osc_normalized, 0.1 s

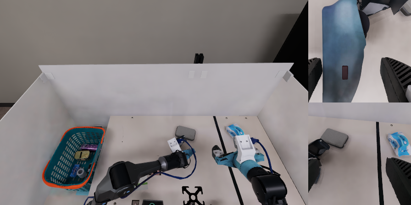R 213 -279 458, 81 2 -59, 7 -100 7, 85. L 289 -108 213, 48 -13 -87, 32 -90 31, 74. Camera -128 9 1074, 70 3 -71, 2 -100 -3

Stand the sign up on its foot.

[0.000, 0.000, 0.000, 0.000, 0.000, 0.000, -0.81, 0.003, 0.003, -0.003, 0.003, 0.001, 0.002, 0.32]
